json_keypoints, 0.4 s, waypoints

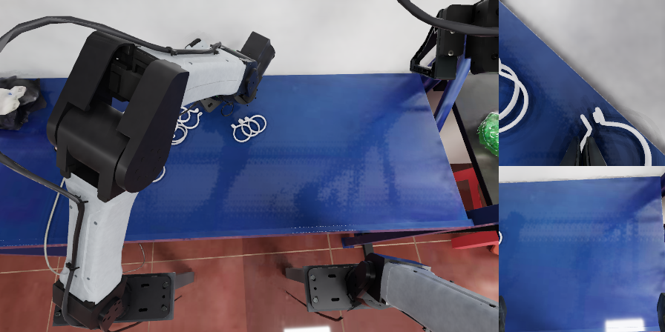R 271 -277 304, 45 0 -89, -2 -100 -1, 98. L 461 83 14, 53 54 -65, 71 -71 0, 5. Camera 51 -1 556, 34 -5 -94, -4 -100 3
{"right": {"points": [216.8, -276.3, 410.8, 272.3, -217.4, 304.3, 269.6, -335.6, 303.1]}, "left": {"points": [396.8, 18.1, 91.9, 470.0, 73.9, 13.8, 452.0, 91.8, 13.9]}}

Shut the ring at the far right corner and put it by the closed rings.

{"right": {"points": [216.7, -276.3, 410.9, 272.2, -217.4, 304.4, 269.5, -335.5, 303.2]}, "left": {"points": [385.5, 13.9, 110.1, 456.6, 71.6, 32.0, 442.5, 85.8, 32.1]}}
